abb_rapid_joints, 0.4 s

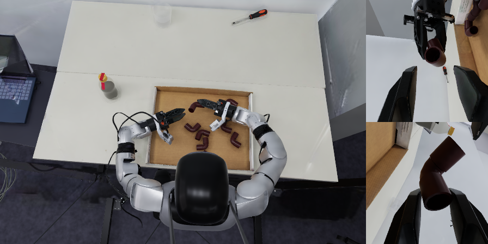R joints -57 -42 60 34 -63 -34 -38, 356 -9 121, 34 94 -11, -33 23 91, 24. L joints -26 32 1 23 69 -72 12, 308 59 116, 42 -91 3, -1 -4 -100, 38. Camera -24 53 1003, 32 0 -95, 5 -100 2
T_ROB_R: MoveAbsJ [-57.5,-42.2,59.6,34.4,-62.9,-33.8,-38.3], vmax, fine, tool0;
T_ROB_R: g_MoveTo 24.0;
T_ROB_L: MoveAbsJ [-26.1,32.4,0.9,23.2,69.2,-71.7,12.2], vmax, fine, tool0;
T_ROB_L: g_MoveTo 37.6;

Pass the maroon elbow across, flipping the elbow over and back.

T_ROB_R: MoveAbsJ [-54.4,-34.3,60.8,44.8,-77.8,-10.6,-62.4], vmax, fine, tool0;
T_ROB_R: g_MoveTo 10.2;
T_ROB_L: MoveAbsJ [-23.0,30.4,1.2,23.7,59.2,-70.0,5.5], vmax, fine, tool0;
T_ROB_L: g_MoveTo 38.1;
